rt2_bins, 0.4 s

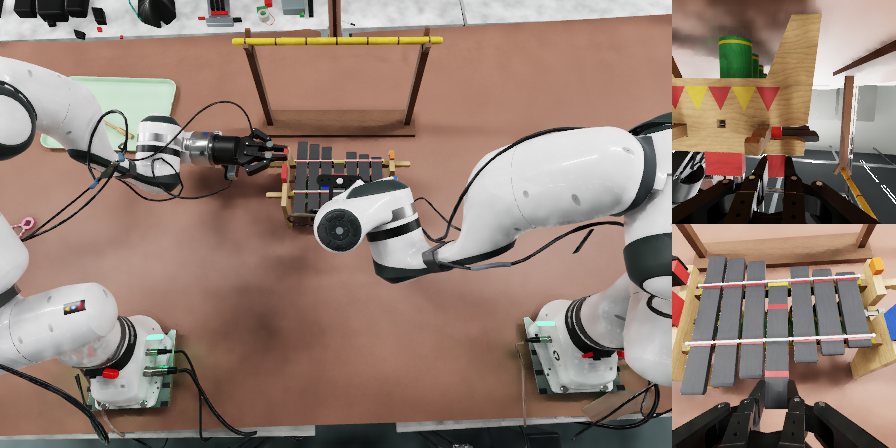R 281 16 137, 45 0 -89, -5 -100 -2, 26. L 448 152 149, -10 -100 0, 100 -10 0, 20. Camera -90 16 1039, 36 1 -93, -3 -100 -2

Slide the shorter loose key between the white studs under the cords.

0 128 128 128 128 128 128 255 128 128 127 128 129 128 255
